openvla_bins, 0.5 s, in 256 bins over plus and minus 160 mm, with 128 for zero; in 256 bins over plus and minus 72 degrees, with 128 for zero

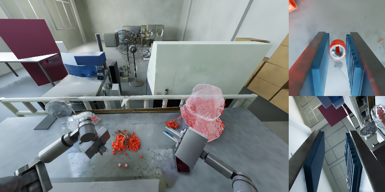R 121 180 510, -72 -37 58, -37 92 13, 18. L -267 354 623, -1 79 61, -51 52 -69, 14. Base. Camera 727, 0 -80 -61

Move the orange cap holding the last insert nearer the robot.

128 128 128 128 128 128 64 140 138 124 129 128 128 33 128 128 128
